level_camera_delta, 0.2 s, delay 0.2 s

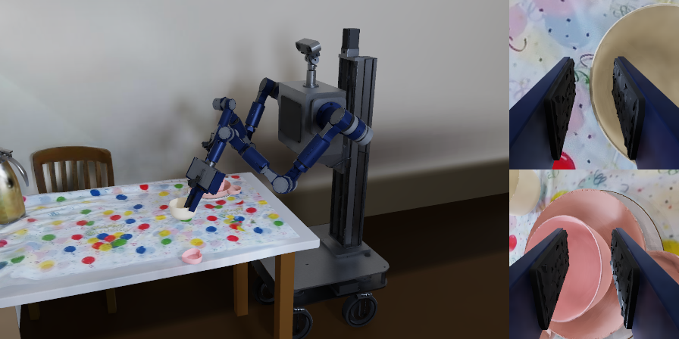R -205 711 1987, -33 75 -57, -29 49 82, 26. L -240 765 1691, -43 87 -24, -62 -10 78, 23. Base. Camera 825, 0 34 94, 100 0 0

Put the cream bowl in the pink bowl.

R500494498500500500501 L501479496500501501503 B500500500
